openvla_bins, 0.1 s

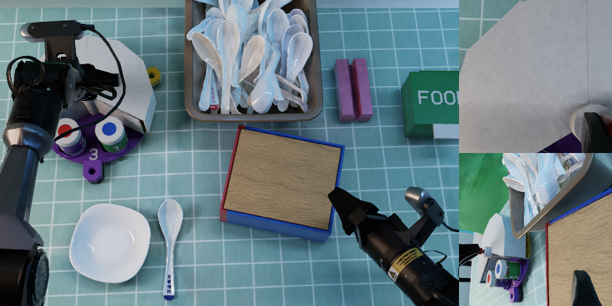R 169 69 915, -51 -59 63, 50 39 77, 29. L -240 -115 998, -3 -13 99, 100 -6 2, 16. Camera 1034, 0 -33 -94

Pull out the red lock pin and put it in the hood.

128 128 128 128 128 128 77 128 128 128 128 128 128 0
